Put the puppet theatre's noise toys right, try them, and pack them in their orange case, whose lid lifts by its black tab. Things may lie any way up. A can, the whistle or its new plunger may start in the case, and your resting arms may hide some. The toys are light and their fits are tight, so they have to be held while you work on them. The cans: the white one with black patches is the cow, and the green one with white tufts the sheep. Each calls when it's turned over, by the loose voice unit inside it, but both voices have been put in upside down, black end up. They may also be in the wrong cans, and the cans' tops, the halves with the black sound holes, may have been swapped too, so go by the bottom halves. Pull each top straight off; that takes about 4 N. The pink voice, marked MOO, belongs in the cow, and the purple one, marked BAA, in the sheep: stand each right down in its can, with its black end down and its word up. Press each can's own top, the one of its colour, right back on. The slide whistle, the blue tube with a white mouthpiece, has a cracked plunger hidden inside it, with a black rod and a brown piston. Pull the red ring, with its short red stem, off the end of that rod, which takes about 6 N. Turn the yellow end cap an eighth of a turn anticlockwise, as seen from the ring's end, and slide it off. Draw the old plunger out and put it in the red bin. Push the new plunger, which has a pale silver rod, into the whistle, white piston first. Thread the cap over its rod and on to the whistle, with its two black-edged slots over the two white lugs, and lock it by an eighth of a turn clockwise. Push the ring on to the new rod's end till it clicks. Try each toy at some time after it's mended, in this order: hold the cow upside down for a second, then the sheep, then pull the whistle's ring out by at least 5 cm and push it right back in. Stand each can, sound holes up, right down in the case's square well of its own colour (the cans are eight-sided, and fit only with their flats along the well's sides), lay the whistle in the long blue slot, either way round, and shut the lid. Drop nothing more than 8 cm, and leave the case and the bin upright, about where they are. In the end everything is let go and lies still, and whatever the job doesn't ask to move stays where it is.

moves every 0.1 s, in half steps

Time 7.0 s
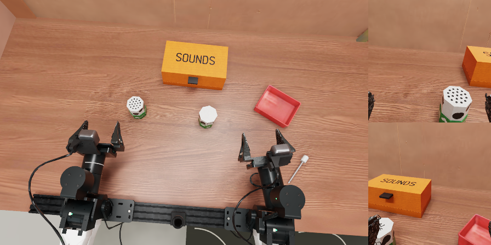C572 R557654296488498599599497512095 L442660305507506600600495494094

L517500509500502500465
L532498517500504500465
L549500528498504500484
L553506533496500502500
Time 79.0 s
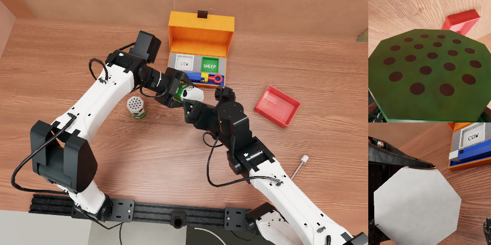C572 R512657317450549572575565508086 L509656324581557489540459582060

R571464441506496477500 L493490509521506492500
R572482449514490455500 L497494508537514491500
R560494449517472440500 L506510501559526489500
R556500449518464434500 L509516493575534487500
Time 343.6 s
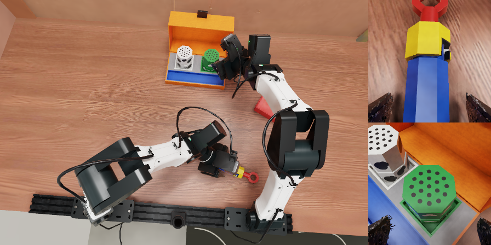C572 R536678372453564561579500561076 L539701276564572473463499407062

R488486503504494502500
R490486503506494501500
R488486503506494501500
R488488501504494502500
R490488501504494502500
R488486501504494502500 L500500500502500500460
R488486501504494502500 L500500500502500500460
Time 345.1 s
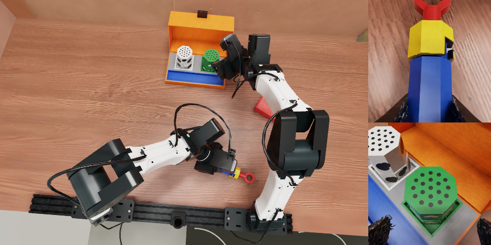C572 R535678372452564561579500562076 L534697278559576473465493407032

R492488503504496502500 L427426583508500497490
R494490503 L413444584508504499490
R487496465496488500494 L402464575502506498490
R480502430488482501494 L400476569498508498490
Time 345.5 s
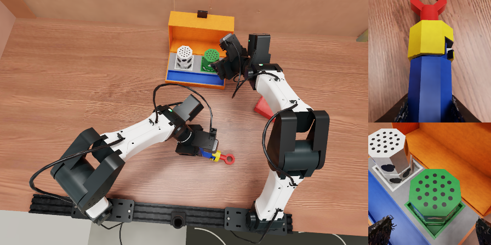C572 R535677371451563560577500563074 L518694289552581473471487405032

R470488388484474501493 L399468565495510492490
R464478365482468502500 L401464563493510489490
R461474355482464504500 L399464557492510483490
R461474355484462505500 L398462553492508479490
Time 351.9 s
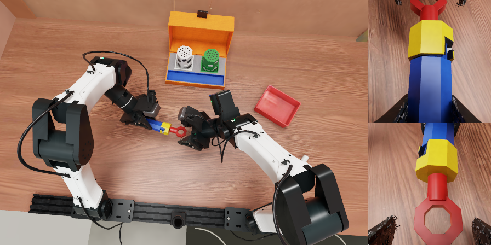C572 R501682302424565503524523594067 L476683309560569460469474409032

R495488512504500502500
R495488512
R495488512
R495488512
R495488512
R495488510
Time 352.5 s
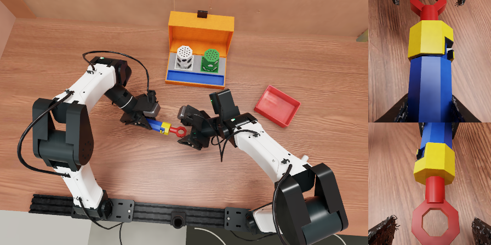C572 R500681303424565504524522595067 L476683309560569460469474409032

R497492506
R498496504
hold
hold
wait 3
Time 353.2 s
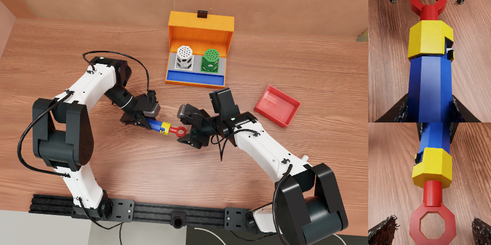C572 R500681303424564504524522595067 L476683309560569460469474409032

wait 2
R500500500500500500493
R500500500500500500493
R500500500500500500486
R500500500500500500486
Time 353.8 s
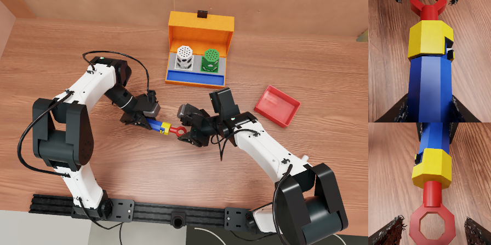C572 R500681303423564504524522595052 L476683309560569460469474409032

R500500500500500500486
R500500500500500500486
R500500500500500500486
R500500500500500500486
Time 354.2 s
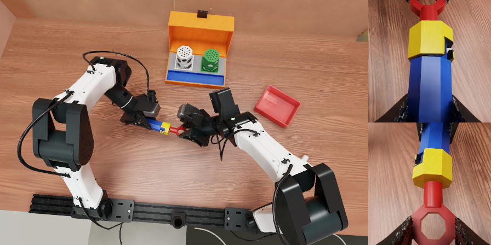C572 R500681303423564504524522595035 L476683309560569460469474408032

R500500500500500500486
R500500500500500500486
R500500500500500500493
R500500500500500500493
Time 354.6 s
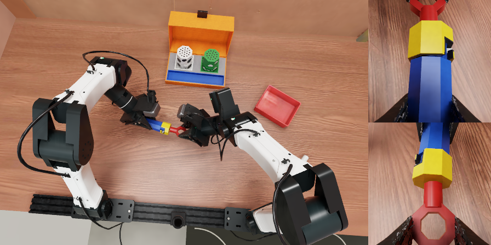C572 R500681303423564504524522595035 L476683309560569460469474408032

R525498486500500502493
R550496473498500504490
R565498466
R569498466
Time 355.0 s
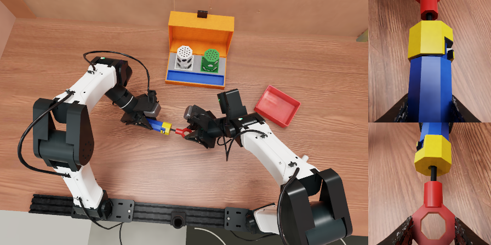C572 R506680301423564504525524594035 L477682309560569460469474409032

R563500468 L496502502
R563502468504496504490 L496502502
R552508479506498497490 L496502500
R541514492507498493490 L496502500
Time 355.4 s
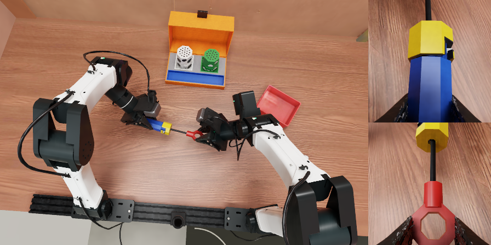C572 R514680300423564504525524594035 L477682309561569460469474409032

R536518493503500490490 L488506503500500504490
R539524492501504488490 L480510504501500508490
R546528494499506484490 L472514504501502512490
R549534492496508480490 L464516505501502516490
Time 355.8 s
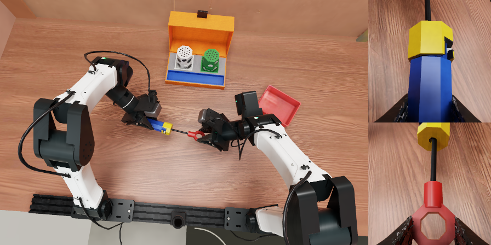C572 R516681299424564504523522595035 L477682309560569460469474409032

R554538493496510478490 L457520508504502520490
R550536496498510478490 L455520508504502520490
R535528489497506484490 L461516508504502518490
R522522482495502490490 L463514507503502516490
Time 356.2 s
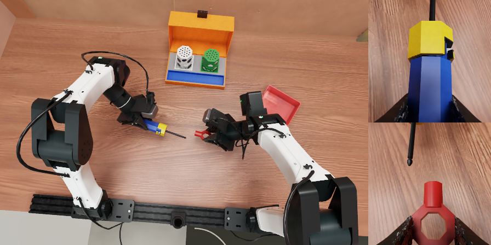C572 R521684301430571507530520593035 L473685309554574460470473409032

R520508476496498500490 L470510507503500512490
R524496474499494510490 L479508508503500508490
R524486474501492516490 L485504507
R516476475506488522490 L487504507
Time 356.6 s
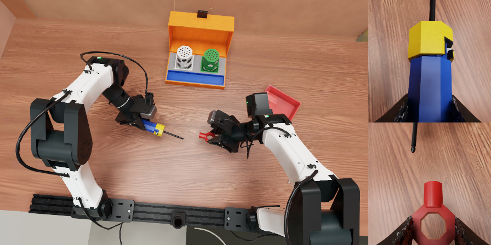C572 R525683299428570505529522593035 L470686309551576460470472409032

R506480479508490517490 L489502507
R501484488507492513490 L489502507
R499490490505494510490 L499498506500498498490
R501492490503498508490 L510494503499498492490
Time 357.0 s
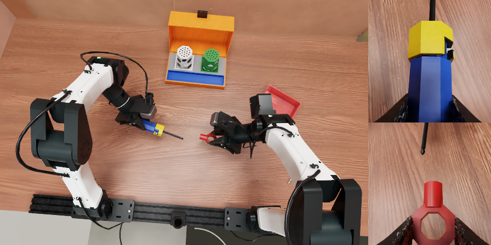C572 R525682298425566504524521595035 L470686309551576460470472409032

R503494492501498506490 L520490502499496488490
R503494492 L530486501497496484490
R503494492 L534484499496496482490
R503494494 L536484499496496482490
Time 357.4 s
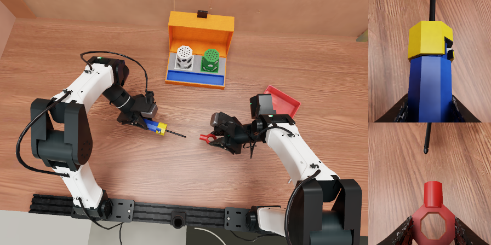C572 R525682297425566504523521595035 L473684310556573460470473408032

R503494494 L528488498497498486490
R503494494 L518492498497498490490
R504494496 L512494499497498494490
R504494496 L508496499
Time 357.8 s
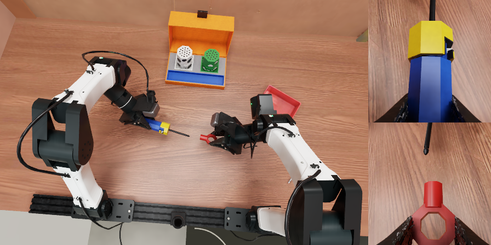C572 R525682297425566504523522595035 L475683309559570460470474408032

R502494496 L508498499
R500496496 L506498499
R502496496 L506498499
R502496496 L506498499
R502496496 L506498499
R502496496 L506498499
R502496496 L506498499
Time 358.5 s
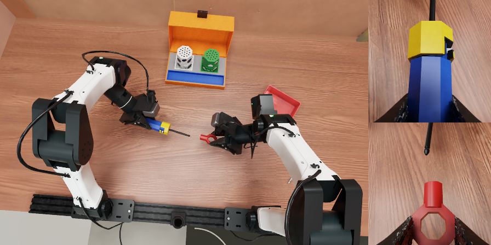C572 R525681297424565504523522595035 L476683310560570460470474408032

R500498496 L504498500
hold
hold
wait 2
R520522494510504501490
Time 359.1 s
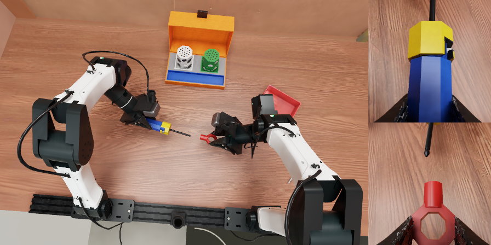C572 R525681297423564505523521595035 L476683309560569460470474408032

R538544495518508502490
R561572491528512504490
R571586490536514503490
R551586485526508502490
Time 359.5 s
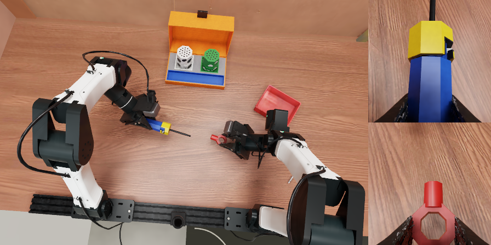C572 R536692299424561524532503595035 L476682309560569460470474408032

R524582480512500501490
R502564482
R499550484
R497530486
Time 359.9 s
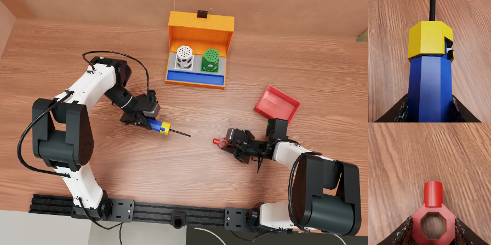C572 R538701298424559527532498595035 L476682309560569460470474408032

R497520486
R499512488494500501490
R499510492492500501490
R499510492492502501490
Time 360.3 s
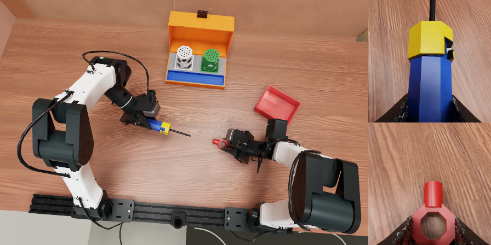C572 R538701298424559526531498595035 L476682309560569460470474408032

R499510494
R499510494
R499510494494502501490
R499510494494502501490
R499510494494502501490
R499510494494502501490
R499510494494502501490
R499510494494502499490
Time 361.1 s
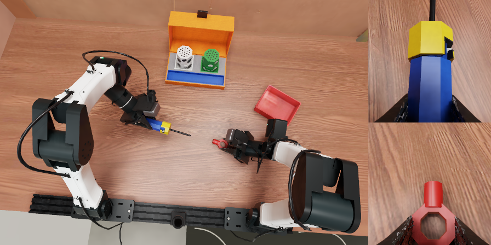C572 R538701297423558526531499595035 L476682309560569460470474408032

R501510494
R501510494
R501510494
R501510494
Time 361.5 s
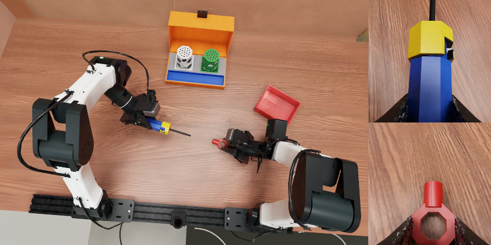C572 R538701297423558526532499595035 L476682309560569460470474408032

R501510494496500498532
R501510494496500498532
R501510494496500496519
R504510496
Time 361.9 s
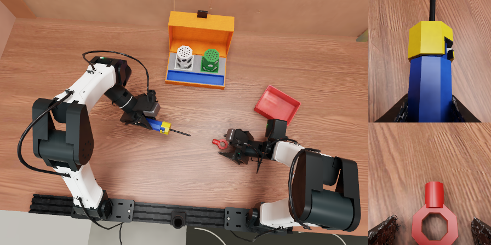C572 R538702297422558526532500595066 L476682309560569460470474408032

R504508496
R504510496
R518488498501500494500
R534468499503500494500
R552448499509500491500
R561432511519496488500
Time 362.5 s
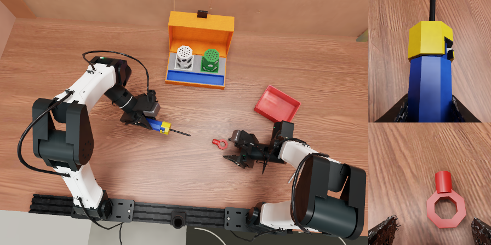C572 R542698293422559523535509593066 L476682309560569460470474408032

R509418533519490490500
R454414550517486492500
R408408552506488497500
R390406546490494505500
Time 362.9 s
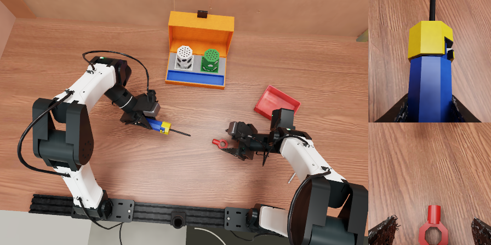C572 R535686299422559520526502597066 L476682309560569460470474408032

R385406540485500509500
R385404536481504512500
R382410527475506512500
R381416521473504512500
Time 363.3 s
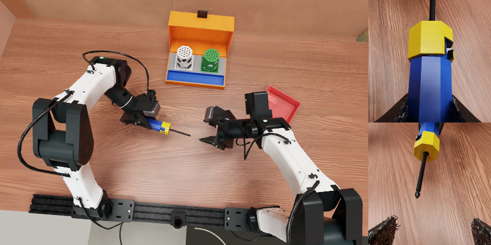C572 R515673303418556512522512597066 L476682309560569460470474408032

R397434519477506512500
R413450520481508510500
R439496511480508502500
R450530502484506497500
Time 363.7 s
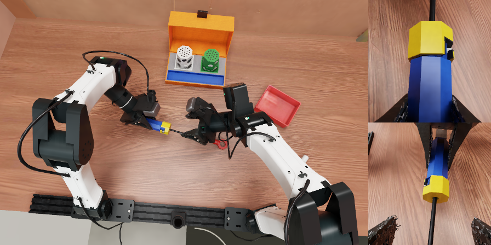C572 R502669305415553508522521595066 L476682309560569460470474408032

R470528503490504497500
R486518495492504497500
R492504499
R490494503502500498500
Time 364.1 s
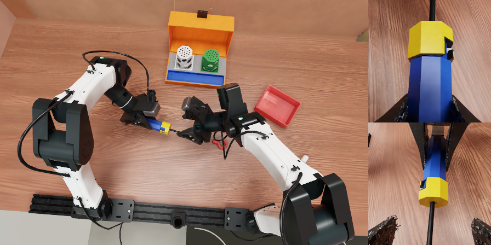C572 R500671306416554508524525594066 L476682309560569460470474408032

R490494503
R490494503
R490492503
R490492503
R490492503
R490492501
R490492503
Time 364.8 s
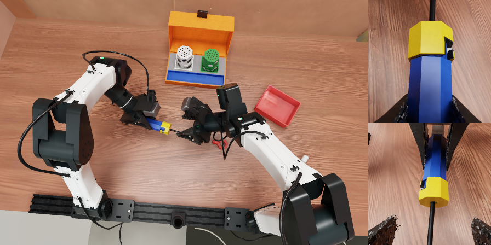C572 R499671305416554507524525594066 L476682309560569460470474408032

R492492503
R494492505
R494492505
R494492505
R492492505
R492490505
R476506504502502500500
R460518504
R452536498496506498500
